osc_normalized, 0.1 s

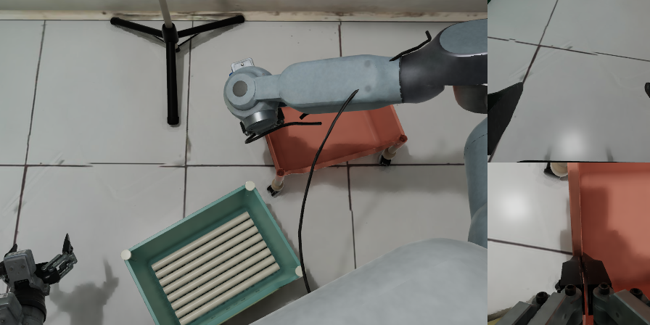R 444 -185 149, 6 -18 -98, -17 -97 17, 3. L 416 339 221, 78 -19 -60, -25 -97 -1, 101. Camera 116 35 1197, 26 -13 -96, -44 -90 0

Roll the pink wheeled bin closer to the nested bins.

[0.000, 0.002, 0.000, -0.002, 0.004, -0.002, 0.41, 0.000, 0.000, 0.000, 0.000, 0.000, 0.000, -1.00]
